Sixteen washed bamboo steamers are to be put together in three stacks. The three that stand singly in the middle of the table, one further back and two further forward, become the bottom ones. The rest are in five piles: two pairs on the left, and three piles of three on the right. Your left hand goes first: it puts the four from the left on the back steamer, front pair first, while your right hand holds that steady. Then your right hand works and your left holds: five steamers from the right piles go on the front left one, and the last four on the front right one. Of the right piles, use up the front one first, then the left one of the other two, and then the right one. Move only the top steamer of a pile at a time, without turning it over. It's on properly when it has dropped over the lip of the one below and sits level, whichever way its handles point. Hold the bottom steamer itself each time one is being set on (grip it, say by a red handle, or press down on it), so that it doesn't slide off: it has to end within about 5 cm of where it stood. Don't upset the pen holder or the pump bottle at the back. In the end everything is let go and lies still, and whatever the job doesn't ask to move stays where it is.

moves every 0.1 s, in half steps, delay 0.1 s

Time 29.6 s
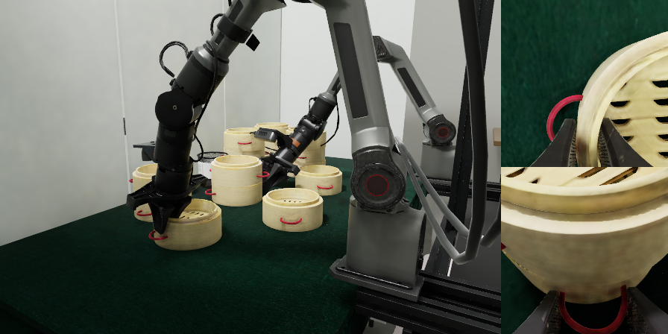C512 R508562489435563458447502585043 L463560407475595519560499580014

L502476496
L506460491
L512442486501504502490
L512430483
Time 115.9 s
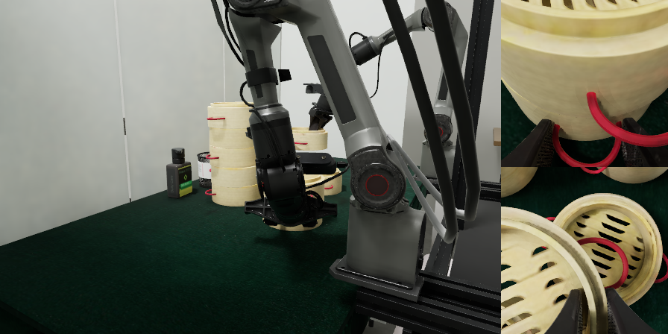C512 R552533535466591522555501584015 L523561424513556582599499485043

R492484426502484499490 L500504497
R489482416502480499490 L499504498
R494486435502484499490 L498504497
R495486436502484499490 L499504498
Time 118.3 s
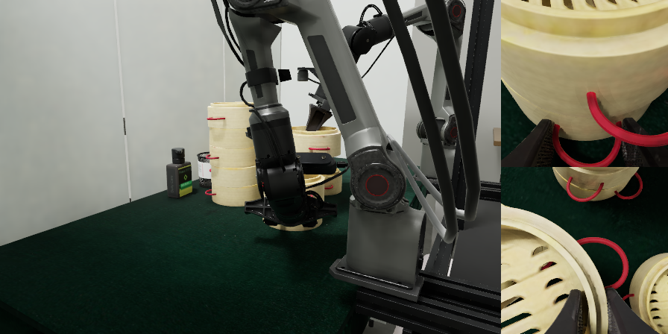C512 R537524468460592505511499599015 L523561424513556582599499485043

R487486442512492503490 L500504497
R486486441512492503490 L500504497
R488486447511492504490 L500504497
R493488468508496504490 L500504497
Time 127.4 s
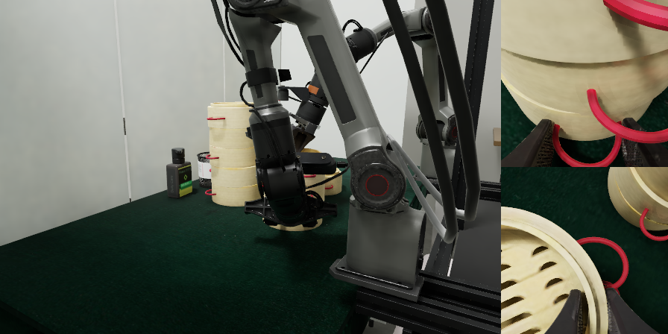C512 R525535454460592501501500600018 L523561424513556582599499485043

R500500503500502497521 L500504497
R500498503 L500504497
R500486503 L500504497
R500472503 L499504498
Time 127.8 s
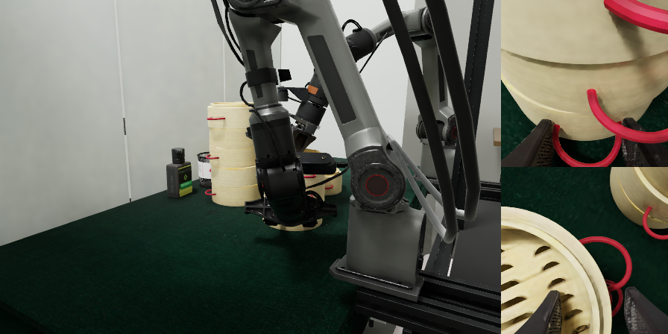C512 R525535454461592500501500600041 L523561424513556582599499485043

R500442503 L499504498
R501416504 L500504497
R507412522500500497500 L500504497
R514416542 L500504497
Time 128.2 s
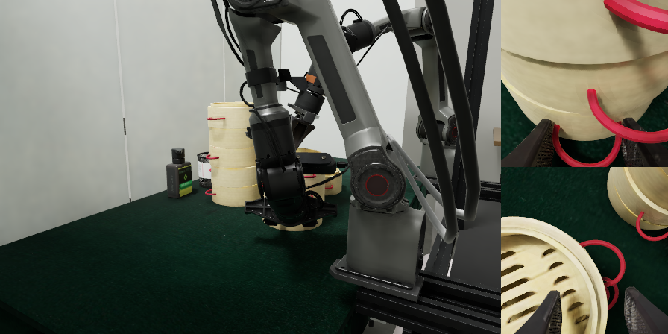C512 R524528454462593501501500600041 L523561424513556582599499485043

R520452567500500493500 L499504498
R525478584500502490500 L498504497
R526496585500502490500 L498504497
R532508586500502490500 L500504497
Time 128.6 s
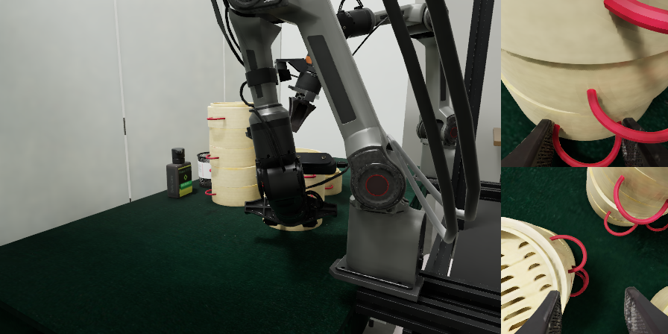C512 R527520465466594500501500600041 L523561424513556582599499485043

R535512586498502491500 L500504497
R535512586497504492500 L500504497
R524506562 L500504497
R522504559497504500500 L500504497
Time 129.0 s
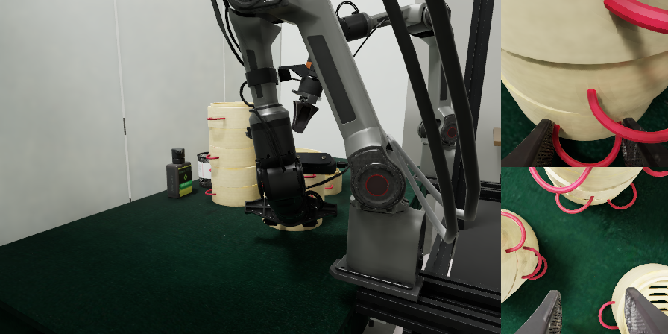C512 R532523479472596500504501600041 L523561424513556582599499485043

R522506566497504500500 L499504498
R527508580496506498500 L499504498
R520504560 L500504497
R520506560498504501500 L500504497
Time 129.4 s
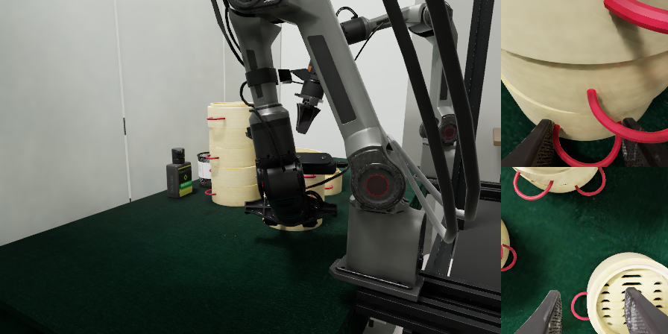C512 R536525489475597499506503600041 L523561424513556582599499485043

R522506566497506502500 L500504497
R524510579497508502500 L500504497
R519504558498506504500 L500504497
R519506558498508504500 L499504498
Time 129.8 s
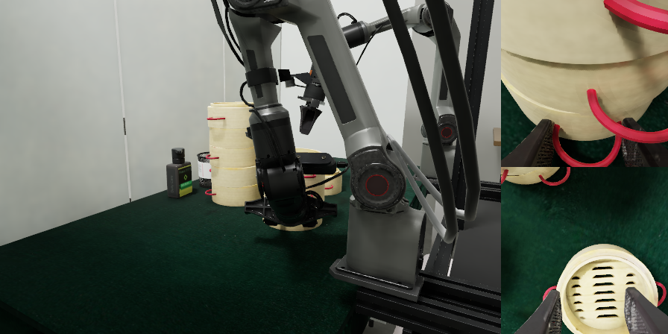C512 R539527499475597498509504599041 L523561424513556582599499485043

R522506566499508506500 L499504498
R527510580499510506500 L500504497
R520504560499508506500 L500504497
R520504560500510507500 L500504497
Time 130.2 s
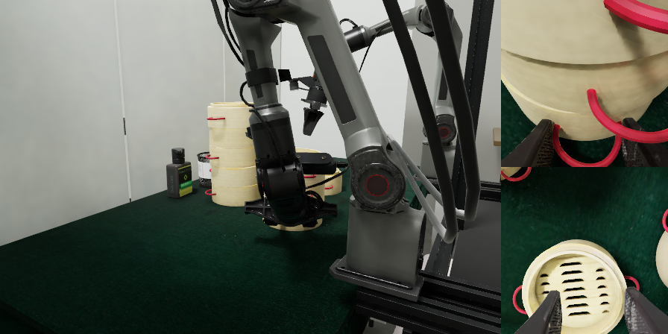C512 R544530511474597498514506599041 L523561424513556582599499485043

R522506566500510507500 L499504498
R527510580502512509500 L500504497
R520506560500510507500 L500504497
R520506560503510508500 L500504497
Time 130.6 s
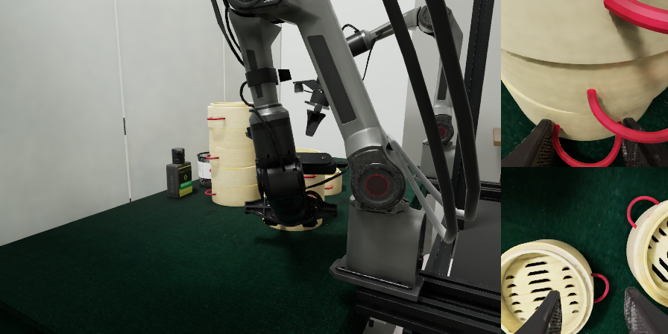C512 R547531520472596499519507598041 L523561424513556582599499485043

R522506566503510508500 L499504498
R527510580504512509500 L499504498
R522506559503508508500 L500504497
R522510559505508506500 L500504497
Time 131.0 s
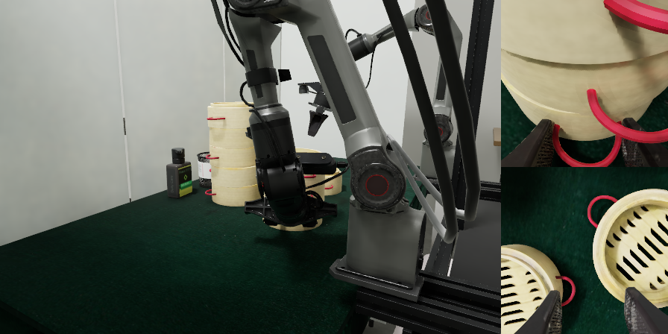C512 R551533532467594502525506597041 L523561424513556582599499485043

R523514568505510506500 L500504497
R527516580506512508500 L499504498
R522514559505508506500 L499504498
R521512552505508504500 L499504498
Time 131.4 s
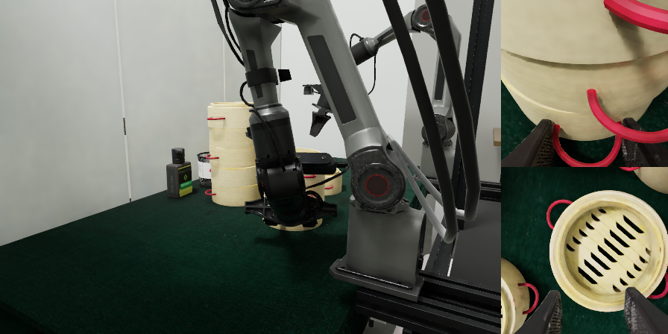C512 R554534541464593506529505596041 L523561424513556582599499485043

R522512549505506504500 L500504497
R522512549505508504500 L500504497
R519512546505506504500 L500504497
R515510536504506502500 L500504497
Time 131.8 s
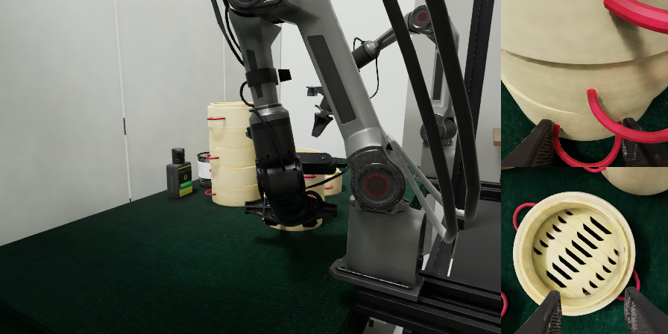C512 R557536550462592510532503595041 L523561424513556582599499485043

R512508526 L500504497
R511506522 L499504498
R510504520501504502500 L498504497
R508502521 L500504497
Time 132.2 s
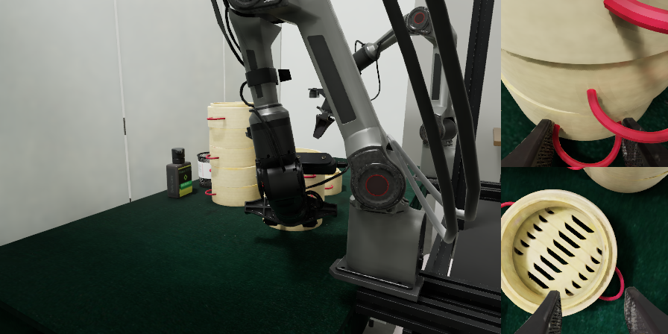C512 R559538553463592511533502594041 L523561424513556582599499485043

R507500522502504503500 L500504497
R507500522504504502500 L500504497
R506500521504504502500 L499504498
R502498516 L499504498
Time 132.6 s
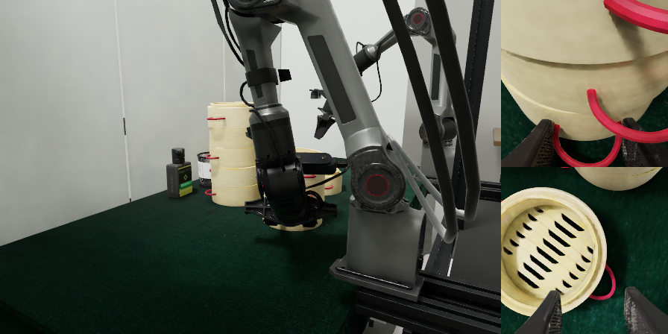C512 R560538555462592512534502594041 L523561424513556582599499485043

R501498512 L499504498
R499496508 L500504497
R499496508 L500504497
R499496508 L500504497
R499496508 L500504497
R499496508 L500504497
R500496507 L499504498
